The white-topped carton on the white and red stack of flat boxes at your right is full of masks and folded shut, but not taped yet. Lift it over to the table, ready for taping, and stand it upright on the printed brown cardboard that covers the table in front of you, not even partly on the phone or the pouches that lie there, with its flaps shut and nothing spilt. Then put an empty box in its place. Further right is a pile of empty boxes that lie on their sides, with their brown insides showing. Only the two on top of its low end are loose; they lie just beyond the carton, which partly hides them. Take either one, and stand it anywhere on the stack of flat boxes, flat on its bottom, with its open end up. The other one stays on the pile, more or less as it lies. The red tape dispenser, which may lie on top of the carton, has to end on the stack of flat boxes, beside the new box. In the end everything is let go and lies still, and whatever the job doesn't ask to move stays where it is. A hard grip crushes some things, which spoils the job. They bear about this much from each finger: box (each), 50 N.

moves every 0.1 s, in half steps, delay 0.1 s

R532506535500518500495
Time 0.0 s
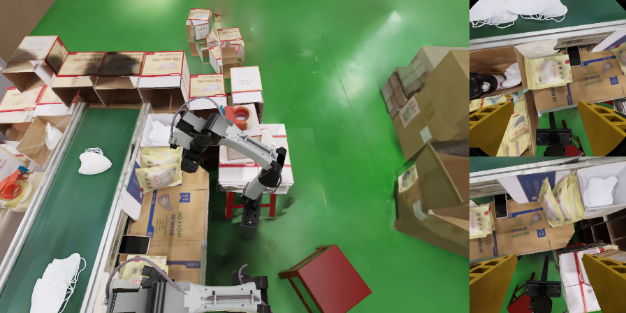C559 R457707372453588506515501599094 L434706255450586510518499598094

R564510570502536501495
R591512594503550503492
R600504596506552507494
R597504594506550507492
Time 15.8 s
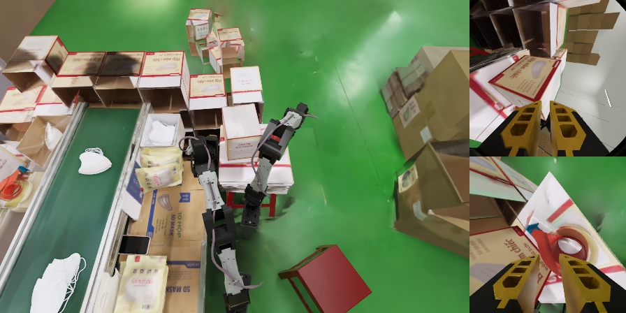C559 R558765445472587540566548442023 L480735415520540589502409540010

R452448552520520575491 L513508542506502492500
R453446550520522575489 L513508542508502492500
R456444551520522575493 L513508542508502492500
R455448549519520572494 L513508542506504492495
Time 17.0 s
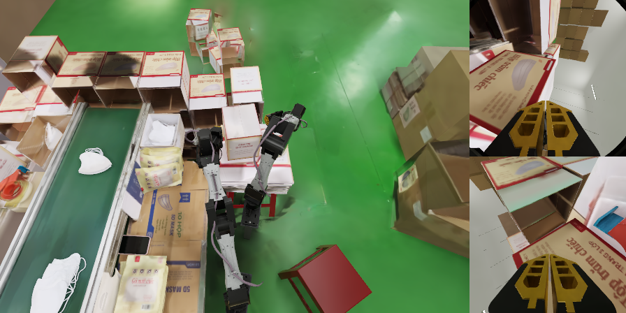C559 R543758462438548562508582444000 L485738431526529592495405531000

R495498495
R495500495
R497500495 L499506498
R497502497 L500506500
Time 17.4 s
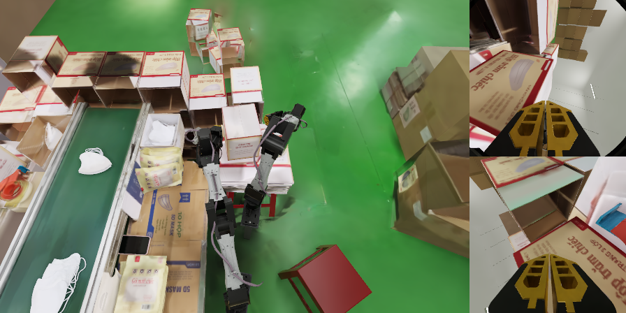C559 R542757462436547562507583444000 L485737432526528592495405531000

L500506500
hold
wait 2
R492500494 L498528515
R484500486 L496552532
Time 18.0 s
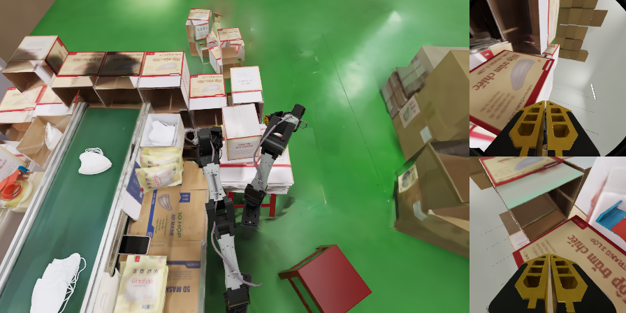C559 R541758461436547561506582443000 L485738432526528592495405530000

R487496489 L497554528
R481484491 L501568527
R478472495509500494500 L505560528
R478468495507500494500 L506534523
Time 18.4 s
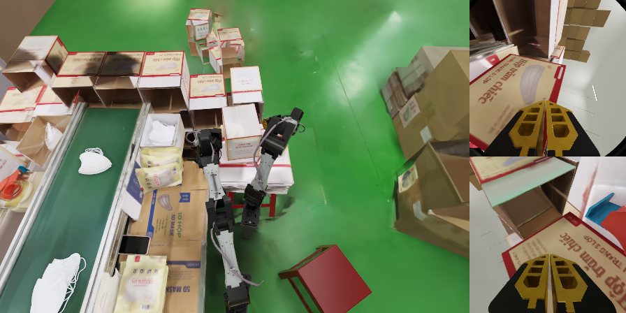C559 R538762458435547560505581442000 L484749437527529592495405532000

R479464499507500494500 L513534517
R480468501507502494500 L514530513
R480470501507502494500 L514526513
R486472502505504495500 L509516510
